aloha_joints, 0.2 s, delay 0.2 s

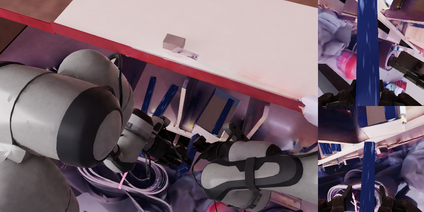R joints -40 30 65 -160 13 195 23, 396 21 165, 22 47 -86, -28 -81 -51, 49. L joints 15 13 -19 -155 -84 132 56, 341 62 146, 3 -79 -62, 32 -58 75, 39. Camera 43 58 1047, 48 16 -86, 33 -95 0
[0.263, 0.234, -0.329, -2.706, -1.460, 2.304, 0.976, 0.44, -0.699, 0.515, 1.135, -2.786, 0.221, 3.406, 0.406, 0.56]

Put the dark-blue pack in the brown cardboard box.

[0.262, 0.223, -0.329, -2.710, -1.458, 2.304, 0.969, 0.00, -0.699, 0.515, 1.135, -2.786, 0.221, 3.406, 0.404, 0.57]
